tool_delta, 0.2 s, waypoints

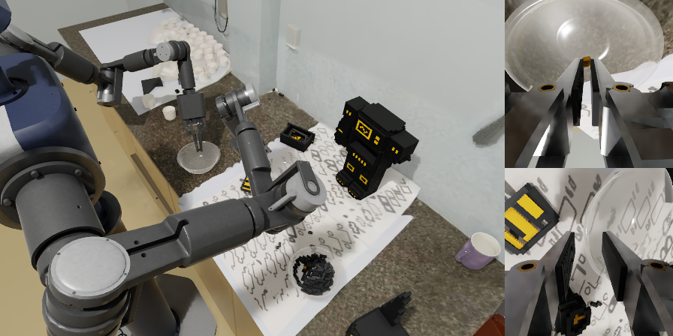R 40 843 773, 34 91 23, 76 -41 51, 25. L -191 856 871, 11 88 -46, 97 0 23, 6. Camera 933, 0 74 67, 100 0 0

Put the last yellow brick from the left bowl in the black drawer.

R500500500500500500501 L497500492500500500497
